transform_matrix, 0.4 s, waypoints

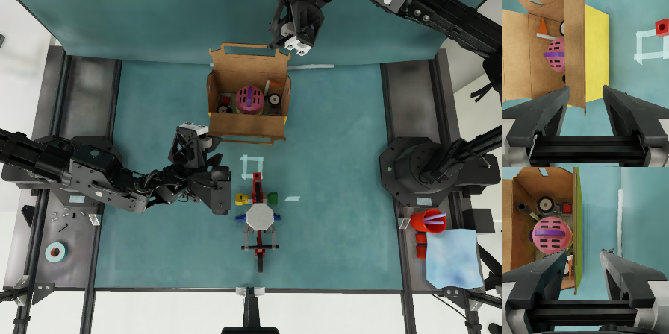R 251 -52 270, 2 55 -83, 100 -5 -1, 35. L 10 74 225, 56 -46 -69, -76 5 -65, 34. Camera -152 -1 784, 21 0 -98, 0 -100 0
right matrix: 0.043 0.999 0.019 0.251 0.834 -0.046 0.550 -0.052 0.551 -0.008 -0.835 0.270; gripper: 0.035
left matrix: -0.336 -0.758 0.560 0.010 -0.885 0.050 -0.463 0.074 0.323 -0.651 -0.687 0.225; gripper: 0.034

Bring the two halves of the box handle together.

right matrix: 0.039 0.999 0.022 0.250 0.826 -0.045 0.562 -0.052 0.562 -0.004 -0.827 0.275; gripper: 0.034
left matrix: -0.334 -0.752 0.569 0.012 -0.889 0.050 -0.456 0.071 0.314 -0.658 -0.685 0.219
